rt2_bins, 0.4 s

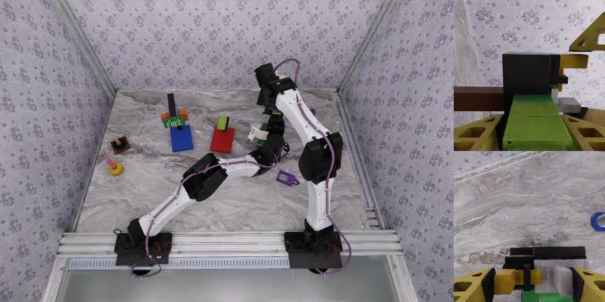R 497 -183 197, 55 -21 -81, -35 -94 1, 55. L 457 -195 153, 99 -14 4, -4 3 100, 39. Camera -169 -1 957, 50 0 -86, 0 -100 -1

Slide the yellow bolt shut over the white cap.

0 127 128 128 129 128 129 139 128 128 128 128 128 128 149
